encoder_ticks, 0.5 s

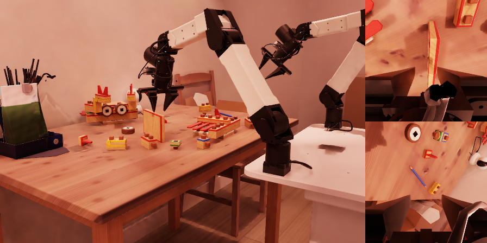R joints -10 59 51 -38 -12 55, 306 -323 216, 70 9 -71, 61 45 65, 47. L joints -14 127 113 -57 4 11, 494 163 113, 29 -15 -95, 44 90 -1, 40. Camera -296 1139 334, 56 -80 -21, -82 -58 0
1934,2718,2630,1618,1912,2678,47,1886,3492,3336,1404,2097,2170,40

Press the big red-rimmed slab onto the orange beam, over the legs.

1934,2718,2630,1618,1912,2678,48,1895,3518,3337,1443,2102,2183,40
